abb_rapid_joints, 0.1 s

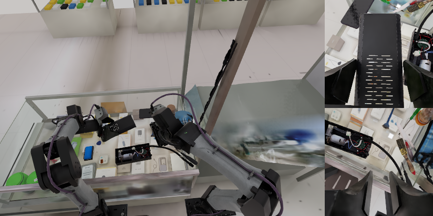R joints 41 71 67 -45 10 12, 252 -42 208, 61 31 -73, 43 -90 -2, 30. L joints 16 101 70 -44 67 74, 372 193 136, 35 -86 -37, -93 -37 -2, 84. Camera -118 -30 861, 63 -3 -77, -8 -100 -2
T_ROB_R: MoveAbsJ [41.2,70.7,67.3,-44.8,9.8,12.5], vmax, fine, tool0;
T_ROB_R: g_MoveTo 29.6;
T_ROB_L: MoveAbsJ [15.7,100.6,69.9,-43.8,67.3,74.4], vmax, fine, tool0;
T_ROB_L: g_MoveTo 83.9;

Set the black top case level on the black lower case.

T_ROB_R: MoveAbsJ [41.5,69.1,65.6,-43.7,12.1,12.9], vmax, fine, tool0;
T_ROB_L: MoveAbsJ [14.4,100.8,67.9,-46.0,68.4,76.5], vmax, fine, tool0;
T_ROB_L: g_MoveTo 43.2;
